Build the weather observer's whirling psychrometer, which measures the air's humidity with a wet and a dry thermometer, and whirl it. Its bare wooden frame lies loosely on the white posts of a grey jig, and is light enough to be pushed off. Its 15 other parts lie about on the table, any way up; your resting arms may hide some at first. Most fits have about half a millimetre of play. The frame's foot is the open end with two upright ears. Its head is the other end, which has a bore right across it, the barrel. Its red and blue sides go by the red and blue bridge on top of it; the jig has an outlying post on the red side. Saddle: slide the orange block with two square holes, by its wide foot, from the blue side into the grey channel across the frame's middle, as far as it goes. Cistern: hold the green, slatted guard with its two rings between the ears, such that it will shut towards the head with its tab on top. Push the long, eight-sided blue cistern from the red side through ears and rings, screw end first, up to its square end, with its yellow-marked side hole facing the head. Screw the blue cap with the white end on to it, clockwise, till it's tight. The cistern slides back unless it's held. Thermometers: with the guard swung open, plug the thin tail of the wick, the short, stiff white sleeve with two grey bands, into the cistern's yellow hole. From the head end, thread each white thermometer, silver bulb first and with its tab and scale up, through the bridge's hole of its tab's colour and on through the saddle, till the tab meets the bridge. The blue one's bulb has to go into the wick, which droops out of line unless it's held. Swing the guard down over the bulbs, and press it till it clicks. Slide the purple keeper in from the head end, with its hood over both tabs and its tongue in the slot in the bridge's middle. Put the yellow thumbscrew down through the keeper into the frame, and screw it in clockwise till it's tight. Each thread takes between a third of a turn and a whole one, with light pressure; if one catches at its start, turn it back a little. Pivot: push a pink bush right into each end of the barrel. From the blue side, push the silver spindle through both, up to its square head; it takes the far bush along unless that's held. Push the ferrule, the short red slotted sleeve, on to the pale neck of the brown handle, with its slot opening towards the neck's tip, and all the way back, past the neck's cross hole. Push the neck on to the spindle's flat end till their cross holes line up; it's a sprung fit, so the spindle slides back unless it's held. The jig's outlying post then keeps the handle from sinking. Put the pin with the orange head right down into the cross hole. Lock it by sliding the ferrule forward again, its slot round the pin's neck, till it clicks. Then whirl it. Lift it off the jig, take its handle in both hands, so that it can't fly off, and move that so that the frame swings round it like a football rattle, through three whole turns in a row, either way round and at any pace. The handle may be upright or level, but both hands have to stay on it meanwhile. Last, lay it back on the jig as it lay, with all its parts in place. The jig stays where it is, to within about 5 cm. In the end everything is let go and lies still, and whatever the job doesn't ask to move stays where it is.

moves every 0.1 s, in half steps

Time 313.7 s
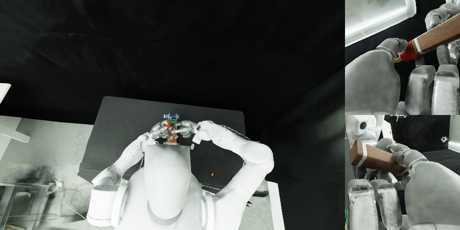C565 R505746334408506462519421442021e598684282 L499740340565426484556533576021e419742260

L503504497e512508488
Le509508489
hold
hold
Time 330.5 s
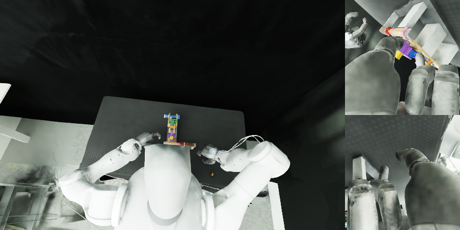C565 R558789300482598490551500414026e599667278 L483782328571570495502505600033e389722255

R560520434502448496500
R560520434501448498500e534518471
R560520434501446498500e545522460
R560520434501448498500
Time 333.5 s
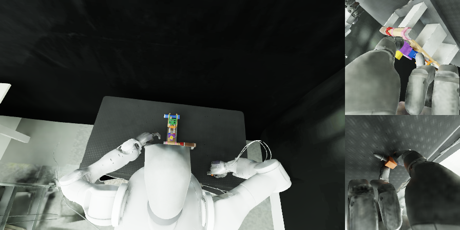C565 R577812277493598483591499459016e611690266 L483782327571570495502505600033e389722255

R498502499500500500484e507506488
R500500500500500500484e507504488
R502500496500500500493
R501500498500500500493
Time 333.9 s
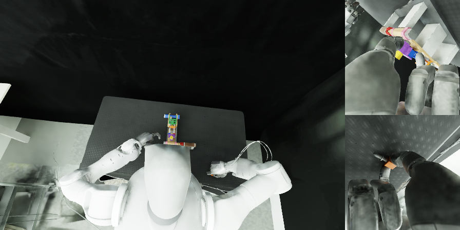C565 R577812277493598483591499459009e612690265 L483782327571570495502505600033e389722255

R500502500500500500493
hold
hold
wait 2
R500476500 L514490504494498493491
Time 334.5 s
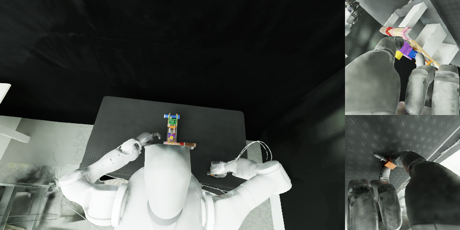C565 R577811277493598483591499459009e612689265 L484782327572569494502506600032e390723255

R500454500 L527482509489494485491
R486440527496514498493 L543468516482490475500
R471434548491526496493 L557460520476486468500
R460434568487532495493e481444525 L566452524469484465500
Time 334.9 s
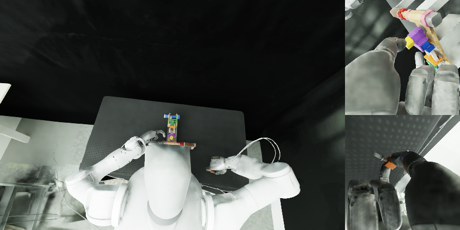C565 R573798284492597478585495447009e613680262 L494775331585553491496522598026e395727257

R454438578485538494493e471448538 L570448525464484463500
R451440581483538493493 L572448524461484464500e541526526
R449440579483538493493 L573452522456486466500e544524529
R449438579483538493493 L572456520452486469500
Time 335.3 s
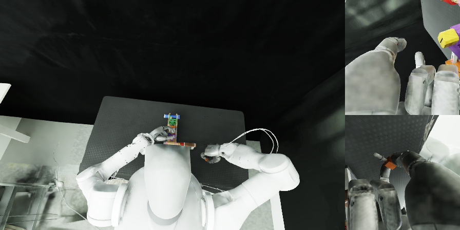C565 R562785300489594469565483426009e608671268 L509764336596525490495553585026e404733261

R449438579483540493493 L572460515449486472500
R449440579485540494493 L570466508444486478500
R450440577485538494493 L569472505441488481500e545506538
R452440577483540493493 L564480497436488486500e535494550
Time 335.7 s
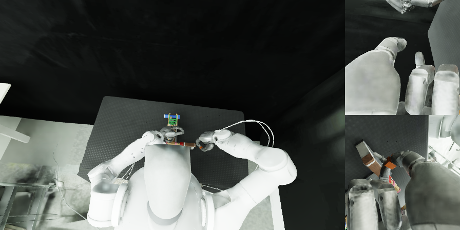C565 R551772317482591462538470412009e603665273 L524758337600506493499584554026e414736268

R451440579483540493493 L557488494435488494500
R462454560487530495493 L549496486432486502500
R472468540491520496493 L539500484433486509500
R485486520496510498493 L524504484435484514500
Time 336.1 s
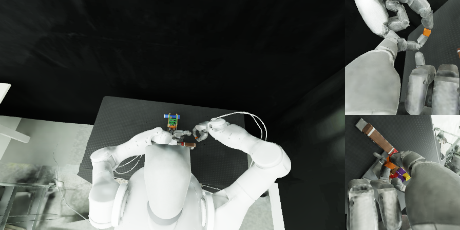C565 R544763328477588458519462410009e598662277 L534758333600506501494600504026e417725286

R496498505 L517508479434482518500
L504506480438480524500
L495504481441478527500
L491500490459482520500
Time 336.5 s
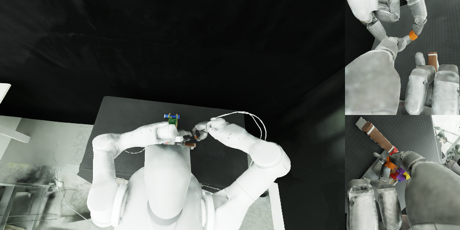C565 R544763329477588458518462409009e597662277 L534759329596525510481589458026e421711298

L492498494476488511500
L493502495489494506500
L498500499
hold
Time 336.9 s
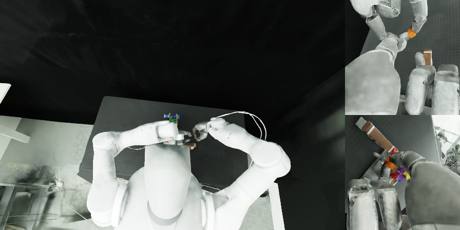C565 R544763329477588458518462409009e597662277 L533759328595529512480585451026e423709299

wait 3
L510504502
L519506501
L523506501
L523508503499502502500e526474520
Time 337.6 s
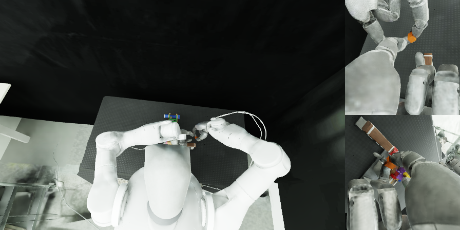C565 R544763329477588458518462409009e597662277 L537761328595530511479584450026e426709300

L527508503e528468521
L529504508
L530508502
L527508503
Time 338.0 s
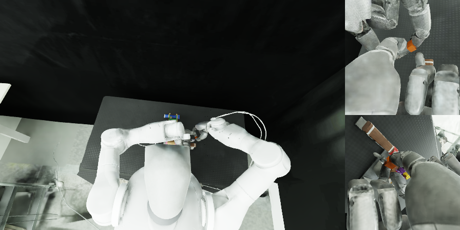C565 R544763329477588458518462409009e597662277 L543762329595530511479584451026e432706303

L517504501e518482510
L504500500e505480509
L500496504
hold
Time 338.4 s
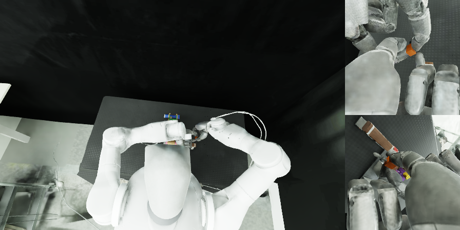C565 R544763329477588458518462409009e597662277 L544762329595530511479584451026e434704304

hold
L499502502501502498490
L501504503501502498490
L501504503500500500493
L502504501e508470512
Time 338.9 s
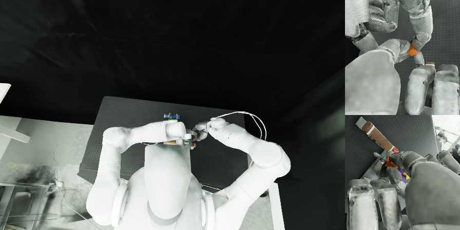C565 R544763329477588458518462409009e597662277 L544763330595530510479584451013e434703304

L500502500502502501488e506470511
L498498504502502501489
L500500500500500500493
L500500500500500500493
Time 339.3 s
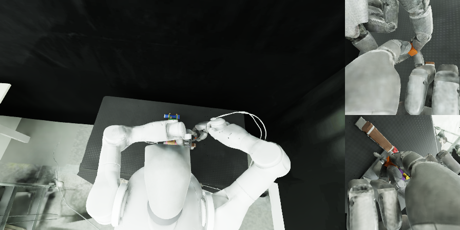C565 R544763329477588458518462409009e597662277 L544763330595530510478585451009e435700306

L499500502500500500493
hold
hold
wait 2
R500500500500500500514
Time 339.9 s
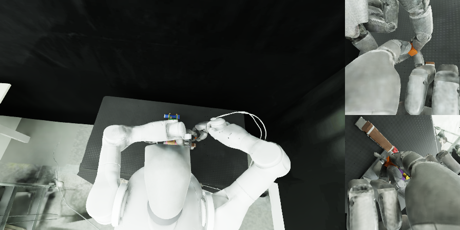C565 R544763329477588458518462409009e597662277 L544763330595530510478585451009e435700306

R500500500500500500506
R503498499500500500523
R506498500500500500518
R506498500500500500510
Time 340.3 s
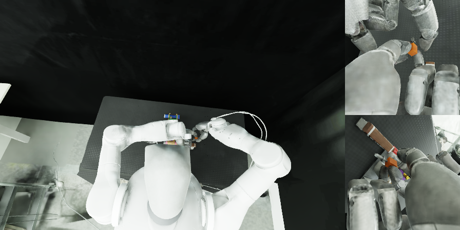C565 R545763329477588458518462409029e598662277 L544763330595530510478585451009e435700306

R504498500
hold
hold
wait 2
R503484508
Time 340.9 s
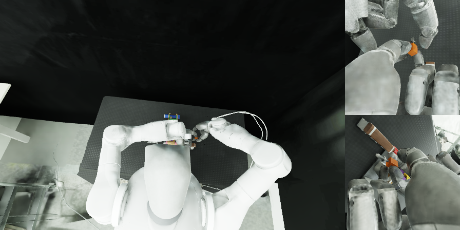C565 R545762329477588458518462409030e598661276 L544763330595530510478585451009e435700306

R507468514
R510462517
R510464517
R504480510
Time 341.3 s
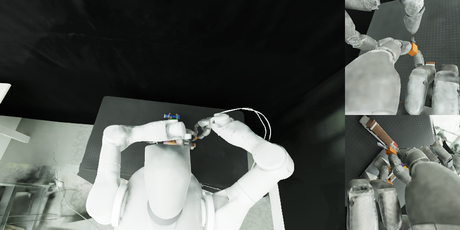C565 R547756332477588458518462409030e598659275 L544763330595530510478585451009e435700306

R498494504
hold
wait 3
L486496507509504499494
L470490515517506501494
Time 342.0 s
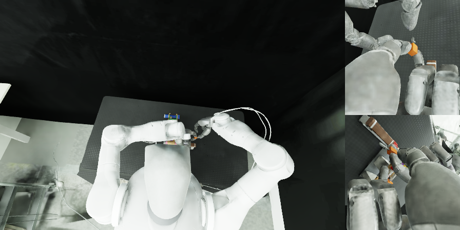C565 R547755332477588458518462409030e598658275 L542763331595530509477587455009e433698306

L455484529530510500494
L450478537541516500494e463436506
L450472542552522500494e467426506
L455464544559528499494
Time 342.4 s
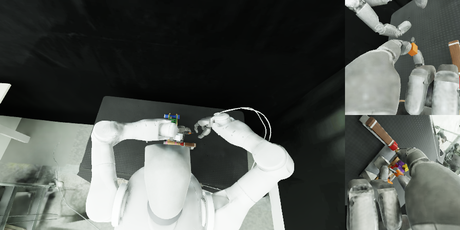C565 R547755332477588458518462409030e598658275 L534758337596527506474595484009e426689307

L464466535560532502494
L470464529560534502494
L477464518560538502494
L481464509560540502494
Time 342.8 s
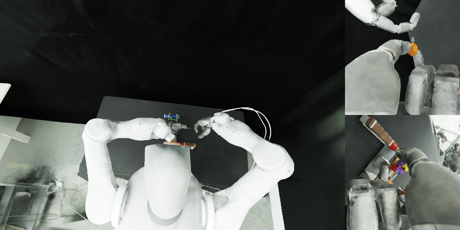C565 R547755332477588458518462409030e598658275 L527750343595529491477588541009e421679305

L487468499558542503494
L489474491557544504494
L493480482556548506494
L493486475555548508494
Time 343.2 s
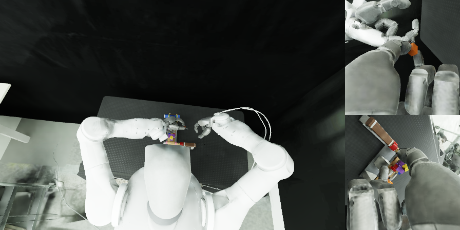C565 R547755332477588458518462409030e598658275 L524746341588540474495561579009e420671305

L494496469552550511494
L495502465551550513494
L494510463548550516494
L492518462547552518494
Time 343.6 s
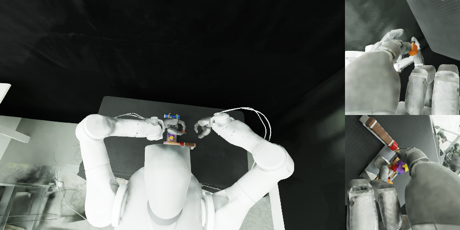C565 R547755332477588458518462409030e598658275 L523747333569561463524529593009e424664305

L490528463546552519494
L487534464545550521494
L486540470542548524494
L485546474541548526494
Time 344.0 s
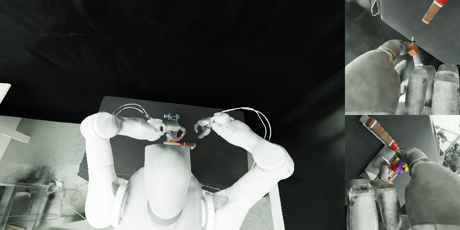C565 R547755332477588458518462409030e598658275 L519755326543584465555507583009e433658305

L484550482542548529494
L483554489541546531494
L486556496541544532494
L491558501541542532494e564504499
